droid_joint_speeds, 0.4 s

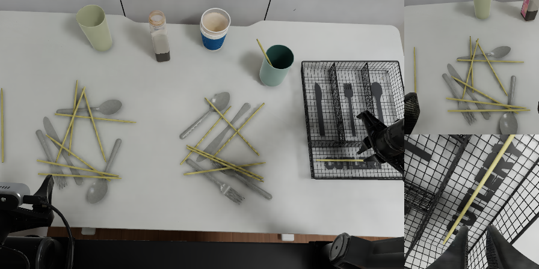R joints -25 93 -45 5 48 30, 228 -392 84, -2 9 -100, -87 -50 -3, 14. L joints -1 1 -26 0 62 -1, 114 298 266, 83 0 -56, -2 -100 -4, 100. Camera -1 -1 845, 33 -1 -94, 1 -100 2

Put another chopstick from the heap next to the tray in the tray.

[0.22, -0.04, 0.07, 0.10, 0.07, -0.57, 0.86, 0.00, 0.00, 0.00, 0.00, 0.00, 0.00, 0.00]
